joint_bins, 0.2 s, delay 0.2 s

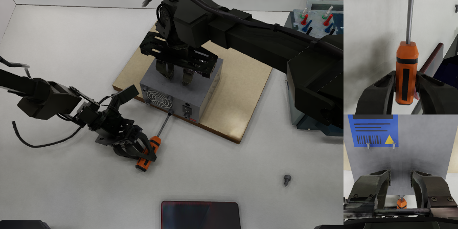R joints 36 32 -8 -1 66 62, 388 6 124, 2 2 -100, -43 -90 -2, 28. L joints -12 30 39 -63 55 64, 235 80 41, -31 -69 -66, -27 -60 75, 24. Camera 22 -6 677, 44 4 -89, 2 -100 -4

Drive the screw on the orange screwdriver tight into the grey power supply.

128 128 128 128 128 128 108 112 112 133 146 103 98 0
